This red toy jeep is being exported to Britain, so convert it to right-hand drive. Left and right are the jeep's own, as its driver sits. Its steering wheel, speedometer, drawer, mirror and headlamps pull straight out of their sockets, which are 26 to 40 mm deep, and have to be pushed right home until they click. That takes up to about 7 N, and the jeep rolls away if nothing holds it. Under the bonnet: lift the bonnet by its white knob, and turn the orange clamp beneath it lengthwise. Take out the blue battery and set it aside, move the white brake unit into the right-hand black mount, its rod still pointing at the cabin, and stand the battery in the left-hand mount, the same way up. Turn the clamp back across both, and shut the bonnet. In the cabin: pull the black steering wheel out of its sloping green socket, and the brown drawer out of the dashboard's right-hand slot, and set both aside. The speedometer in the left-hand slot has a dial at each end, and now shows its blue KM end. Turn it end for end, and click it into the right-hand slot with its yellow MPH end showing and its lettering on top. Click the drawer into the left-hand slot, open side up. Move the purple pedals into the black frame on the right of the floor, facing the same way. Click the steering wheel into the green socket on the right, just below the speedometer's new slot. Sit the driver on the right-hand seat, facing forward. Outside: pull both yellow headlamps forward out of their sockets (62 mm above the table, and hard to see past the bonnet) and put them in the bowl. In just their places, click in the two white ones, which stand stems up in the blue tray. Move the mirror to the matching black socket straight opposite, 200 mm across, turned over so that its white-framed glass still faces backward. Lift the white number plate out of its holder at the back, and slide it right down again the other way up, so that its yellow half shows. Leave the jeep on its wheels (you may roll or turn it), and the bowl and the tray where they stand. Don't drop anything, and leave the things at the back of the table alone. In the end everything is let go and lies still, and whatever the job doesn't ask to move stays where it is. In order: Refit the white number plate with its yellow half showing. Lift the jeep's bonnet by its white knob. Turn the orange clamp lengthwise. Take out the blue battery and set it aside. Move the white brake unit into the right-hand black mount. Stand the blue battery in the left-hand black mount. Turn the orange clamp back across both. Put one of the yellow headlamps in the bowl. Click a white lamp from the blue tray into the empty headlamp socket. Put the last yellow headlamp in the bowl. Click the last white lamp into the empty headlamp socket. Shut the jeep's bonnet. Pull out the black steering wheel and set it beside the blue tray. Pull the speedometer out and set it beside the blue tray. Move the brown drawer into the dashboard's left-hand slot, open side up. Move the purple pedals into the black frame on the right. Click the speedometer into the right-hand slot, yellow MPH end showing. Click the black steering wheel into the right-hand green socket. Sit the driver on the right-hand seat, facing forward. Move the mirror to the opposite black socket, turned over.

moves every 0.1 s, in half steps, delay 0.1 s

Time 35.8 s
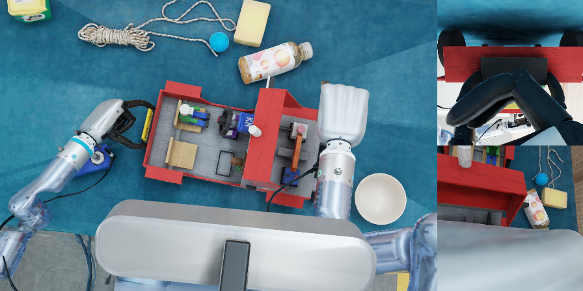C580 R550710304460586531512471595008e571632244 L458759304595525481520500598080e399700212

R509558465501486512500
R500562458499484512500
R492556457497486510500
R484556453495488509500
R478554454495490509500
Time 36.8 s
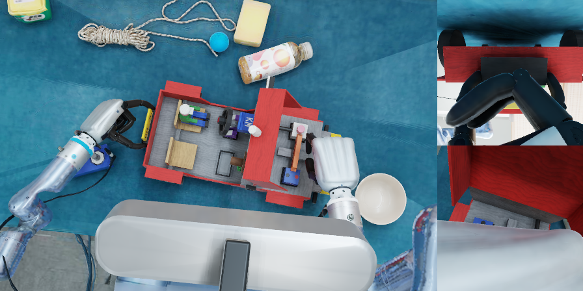C580 R546738285440578517496476597008e583659242 L458759304595526481520500598080e399700212

R495538486
R489522491
R482516496
R474512496
R470506497
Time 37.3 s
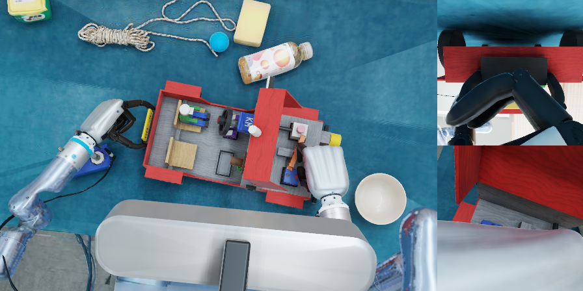C580 R543745282439578515495477597008e582668242 L457759304595526481520500598080e399700212

R476504496
R474504498
R480504502
R478504502
R486504501
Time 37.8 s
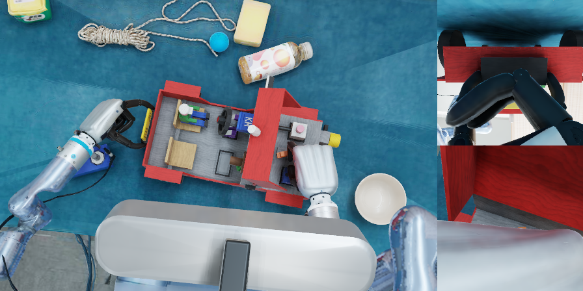C580 R538746283439578515495477597007e579670243 L457759304595526481520500598080e399700212

R490502503
R491502507
R489502509
R489502509
R491502507
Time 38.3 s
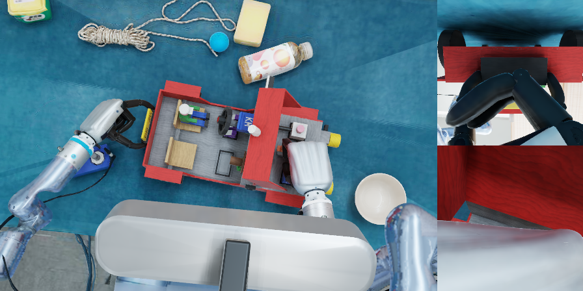C580 R535746285439578515495477597007e577670244 L457759304595526481520500598080e399700212

R494502503
hold
hold
hold
R497482494
R497464488
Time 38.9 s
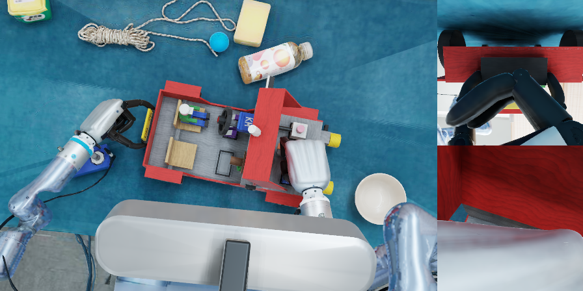C580 R535746285439578514494478597007e577668244 L457759304595526481520500598080e399700212

R505452493504488500540
R514452497506476495540
R518464494505468491523
R513476493505462491506
R513490491505462491500
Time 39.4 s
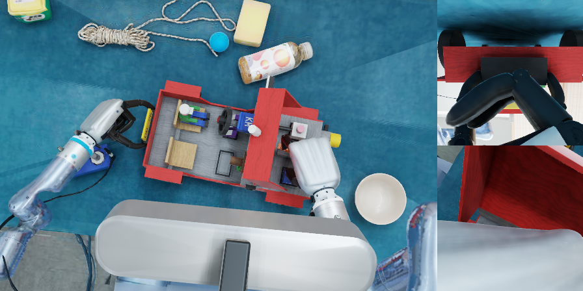C580 R536736283439579505477476594040e582657243 L457759304595526481520500598080e399700212

R511498489505462491500
R507502487505462491500
R511504487505462489500
R509504487505462491500
R509502487507460491500
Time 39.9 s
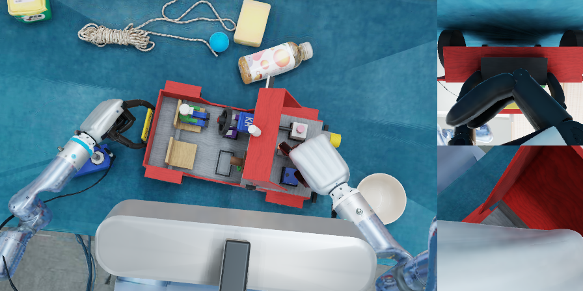C580 R539736280446584488443474578040e585648241 L457759304595526481520500598080e399700212

R507502485507460491500
R509502485505462491500
R507502487505462491500
R507502487505462491500
R505504486505460491500
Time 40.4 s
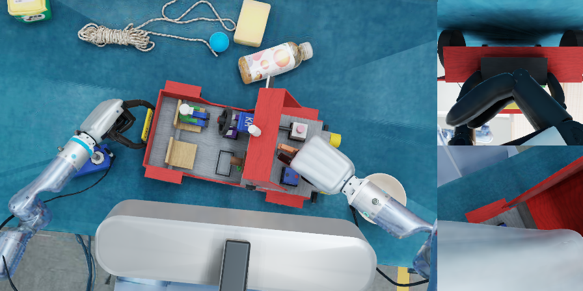C580 R541736278458588476419476553040e585648241 L457759304595526481520500598080e399700212

R506504483505460491500
R504510484505462493500
R503518486505462493500
R501516488504476496500
R499514490502488498500
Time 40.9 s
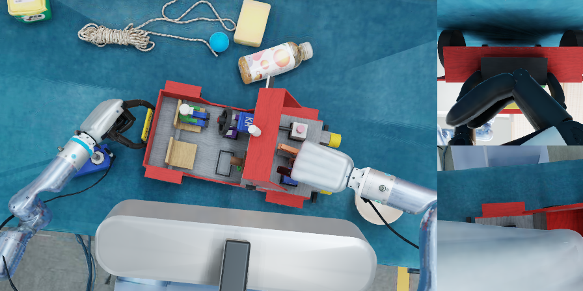C580 R541739275472591471405479524041e583652243 L457759304595526481520500598080e399700212

R501514494500492500500
R501516494500492500500
R499514494500492500500
R497514492500492500500
R499514494502492500500
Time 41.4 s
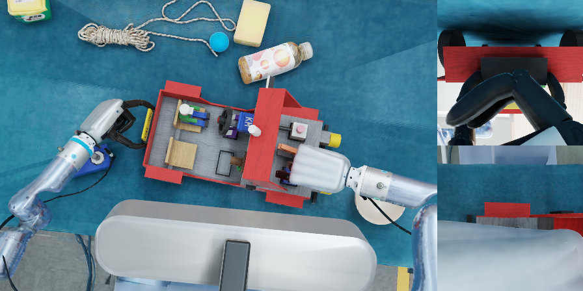C580 R541742275475592470404480518041e583656243 L457759304595526481520500598080e399700212

R499508494
R500502496
hold
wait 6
R498512502
R496526504
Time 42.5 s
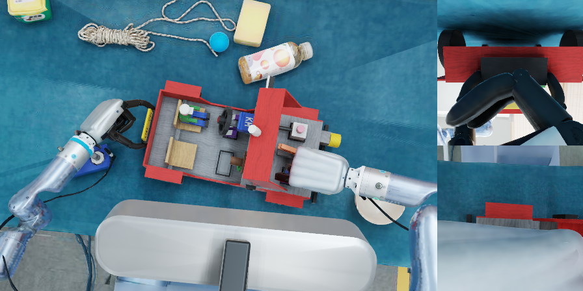C580 R541744274476592470403479515041e583659243 L457759304595526481520500598080e399700212

R494532505
R494528505498500500500
R496520504
R498510502500500500460
R500502502500500500460
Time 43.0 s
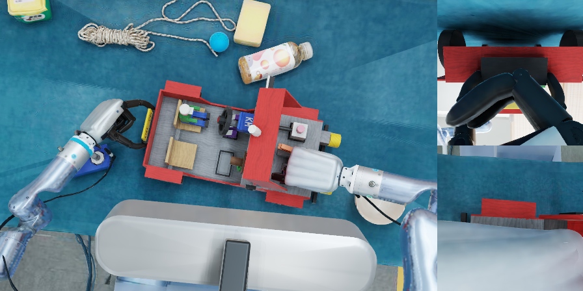C580 R540750275476592469403479515037e582665242 L457759304595526481520500598080e399700212

R500500502500500500472
R500500502500500500472
R500500500500500500472
R500482500
R500464500
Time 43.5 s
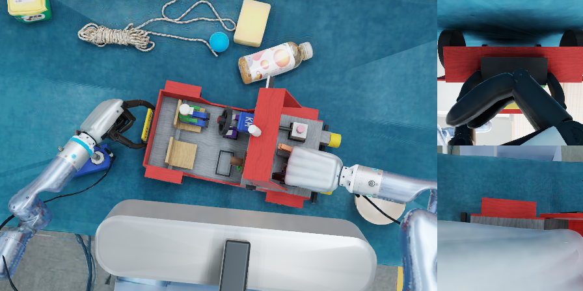C580 R540750275476592468403479515033e582665242 L458759304595526481520500598080e399700212

R500472502
R502490502
hold
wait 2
R509474505499502492490
R515446511499506484490
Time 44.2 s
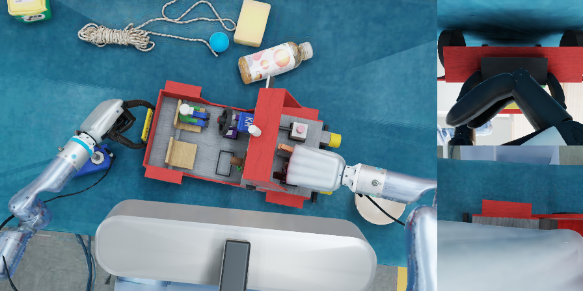C580 R541744275477592468403481515033e581654243 L458759304595526481520500598080e399700212

R524416520500508474490
R528404521499510470490
R535402509499514470490
R541412488499516470490
R535460463500516482490
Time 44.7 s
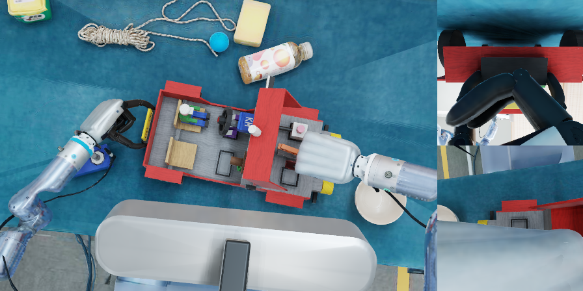C580 R547724277494594467403502525033e576629241 L458759304595526481520500598080e399700212

R525504447501516494490
R524526437500516500490
R521534444500516504490
R515544444501514508490
R509546445501512508490
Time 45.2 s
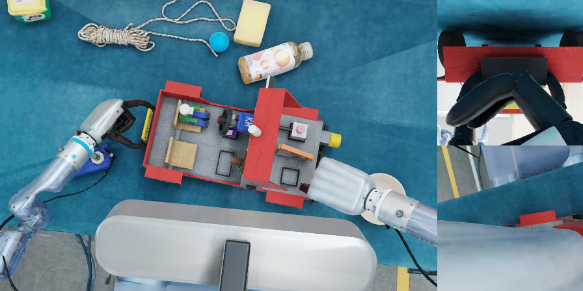C580 R553726264494595470407505536033e580622234 L458759304595526481520500598080e399700212

R501552450499510510490
R498556456499508514490
R496558458501506514490
R493562465501504514490
R487566467500502516490
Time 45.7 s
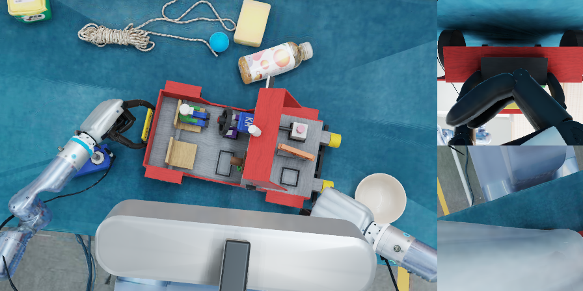C580 R554740252484595472409496541033e591639234 L458759304595526481520500598080e399700212

R485564469501502516490
R485564471501500516490
R483564471501500516490
R483558473501500514490
R488538481501500510490
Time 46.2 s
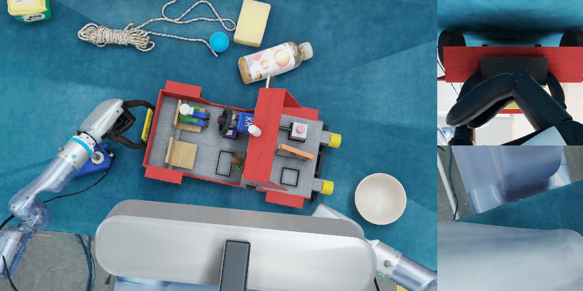C580 R550758244471592474410483541033e597664230 L458759304595526481520500598080e399700212

R493530489501500506490
R493530493501500506490
R493530491
R493524493
R495520494500502504490
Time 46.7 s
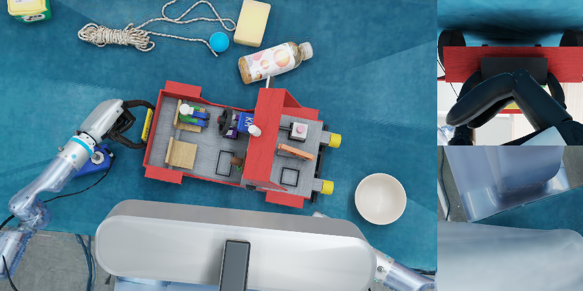C580 R549765242467591474411480541033e598674226 L458759304595526481520500598080e399700212

R498516498
R498514500
R498512502
R498514500
R498514500
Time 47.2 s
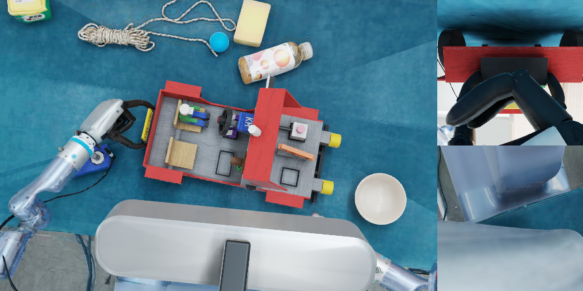C580 R549769242466590474411478541033e597678224 L458759304595526481520500598080e399700212

R498508500500500500519
R500504502500500500519
R500502502500500500515
hold
hold
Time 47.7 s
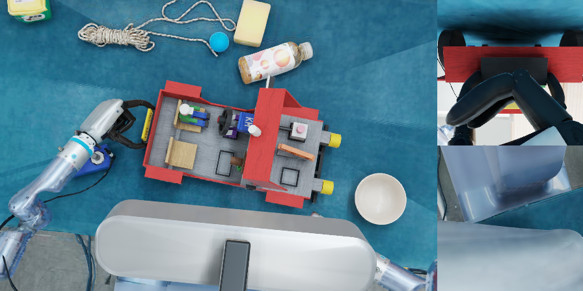C580 R549770242466590474411478541040e597679224 L458759304595526481520500598080e399700212

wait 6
R504474496
R507450493
R510428521502504496500
R508420545503508494500
R510414565505510493500
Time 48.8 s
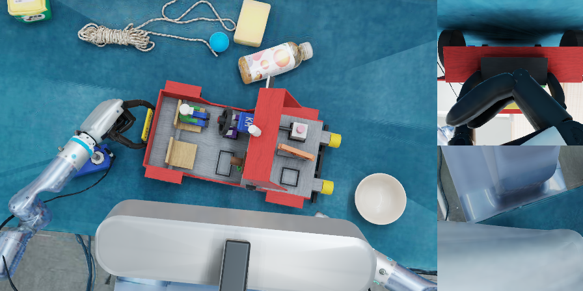C580 R550757245467591476412479544040e598666227 L458759304595526481520500598080e399700212

R509412571505512493500
R507410578505512491487
R505412578505512491487
R501434574503510492494
R498456568501508492500
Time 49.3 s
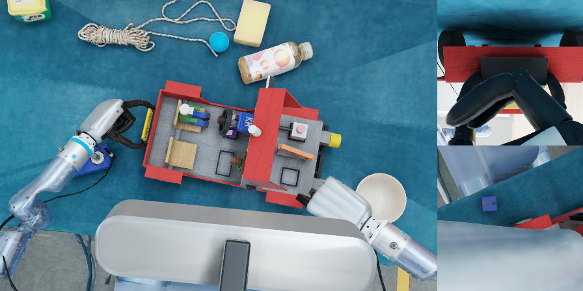C580 R551736263470594482416483552033e595644232 L458759304595526481520500598080e399700212

R496466567499508492500
R498478542500506496500
R494494545498506496500
R489508557493508495500
R485506576495508494500
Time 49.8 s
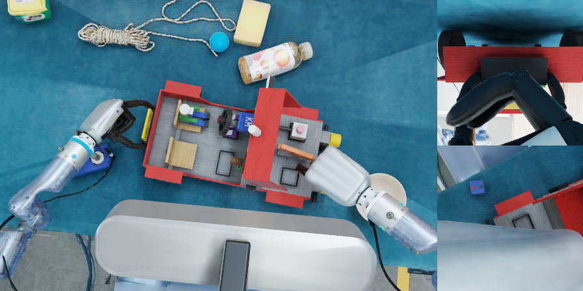C580 R550733275473594481419488558033e589635235 L458759304595526481520500598080e399700212

R490506545496504496500
R490512543495504494500
R487520551493506495500
R485518554494506497500
R488516541494504497500
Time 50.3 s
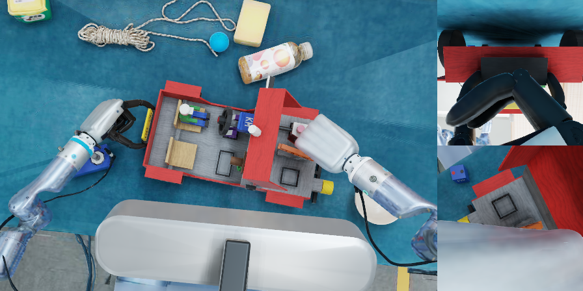C580 R547737290475594477423495563033e582635240 L458759304595526481520500598080e399700212

R492508525
R494506521500502498500
R496508522498502498500
R494506523498502498500
R494504519
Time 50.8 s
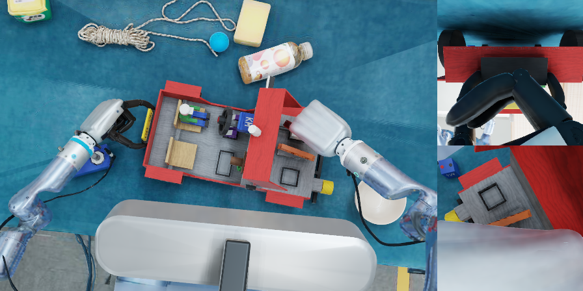C580 R546739296477594476424498565033e579636243 L458759304595526481520500598080e399700212

R493504515498502498500
R495504514
R495504514
R497504514498502498500
R497502510
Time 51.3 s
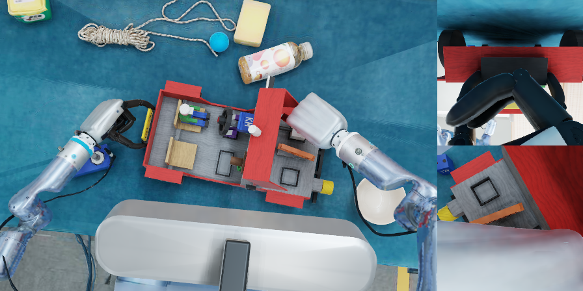C580 R545740299477594474425500566033e577637244 L458759304595526481520500598080e399700212

R497500506
hold
hold
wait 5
R500510504
R502522504
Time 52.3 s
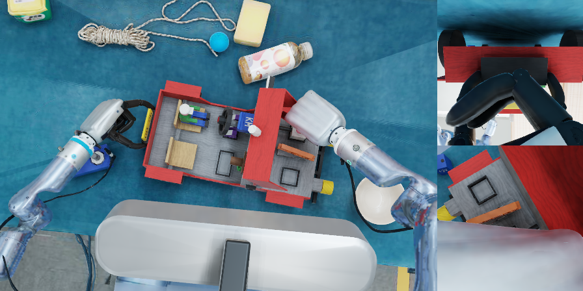C580 R544741301478594475425500566033e576638245 L458759304595526481520500598081e399700212

R504532502
R504530502
R502518502
R500506500500502502470
R500500500500502502470
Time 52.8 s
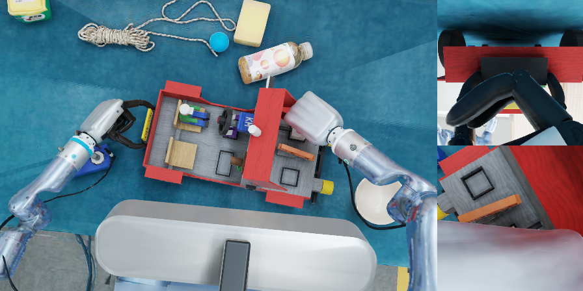C580 R545746302478594475425500566015e576643246 L458759304595526481520500598081e399700212

R500500498500500502489
R500500498500500502489
R500500498500500502489
R500482498
R500464498
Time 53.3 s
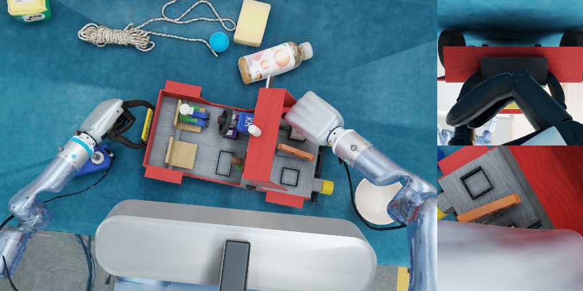C580 R545745301477594475425499567016e576643245 L458759304595526481520500598081e399700212

R500472498
R502492498
R502502498
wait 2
R506474483494498503490
R511448471491496507490
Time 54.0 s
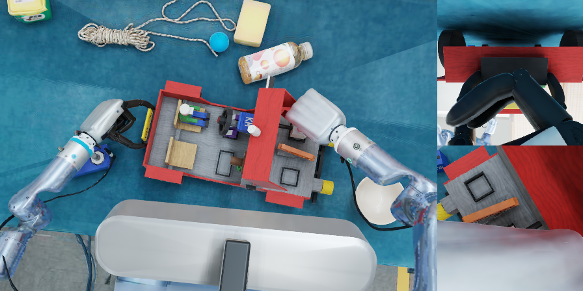C580 R545741301476593474425499566016e577638244 L458759304595526481520500598081e399700212

R518424456491496507490
R516418438488498505490
R508450431494502497490
R497486430499504490490
R491506429499508490490
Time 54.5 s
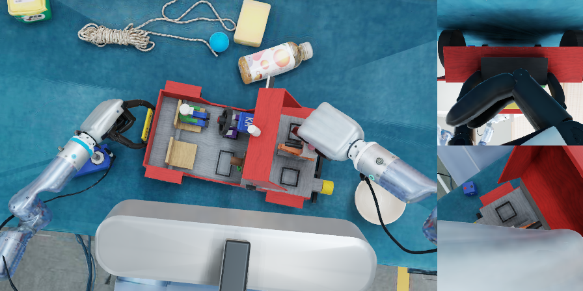C580 R547727285476591467425504566016e579624237 L458759304595526481520500598081e399700212

R486524455504506496490
R478542476504504502490
R478546482502502502490
R482536484502500502490
R487524489
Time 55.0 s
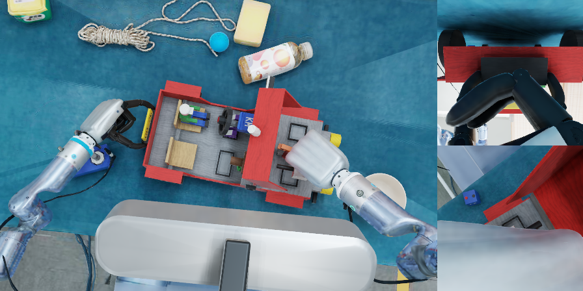C580 R543736277479593471426504567016e580627238 L458759304595526481520500598081e399700212

R489520491
R491518495
R494518497502500502490
R498514498
R498512498
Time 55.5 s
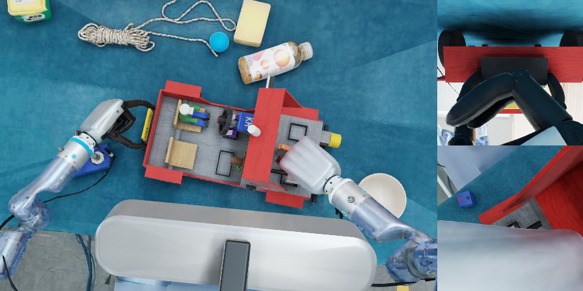C580 R541740276478593472425503566016e581633240 L458759304595526481520500598081e399700212

R496512498
R496512498
R498510498
R500504500
hold
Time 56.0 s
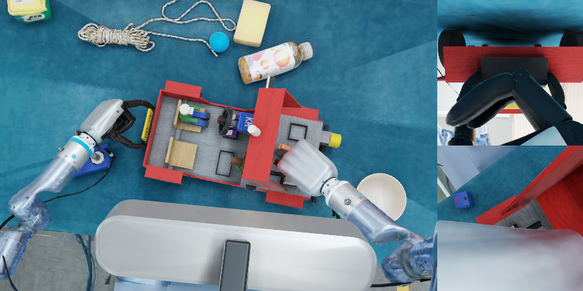C580 R540743275478593472425503566016e581636241 L458759304595526481520500598081e399700212

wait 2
R500502502500500504490
R500504502498500504490
R498504498496500504490
R498504498
R498510498
